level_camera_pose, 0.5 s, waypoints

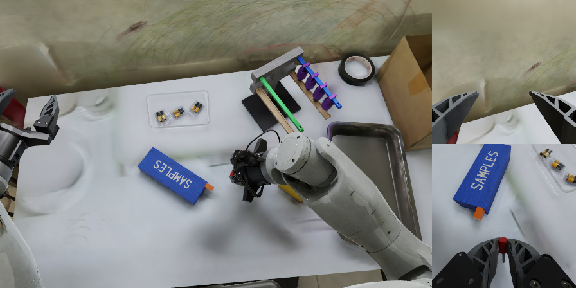R 68 814 223, -47 87 14, 28 0 96, 13. L -350 603 319, 14 26 95, 99 1 -15, 79. Camera 864, 2 94 35, 100 -2 0
R517704306453587514528500596013 L413651330514526595599501485079

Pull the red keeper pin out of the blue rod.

R516711306453587513527500596030
